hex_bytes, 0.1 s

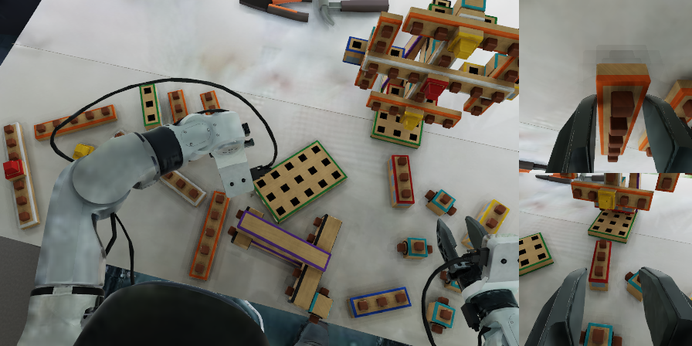R 288 544 142, -7 32 95, 100 1 7, 39. L -65 649 317, -9 95 30, -96 0 -30, 31. Camera 687, 0 92 38, 100 0 0

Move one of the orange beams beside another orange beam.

80080080080080080086980B7F6820803802820FFF
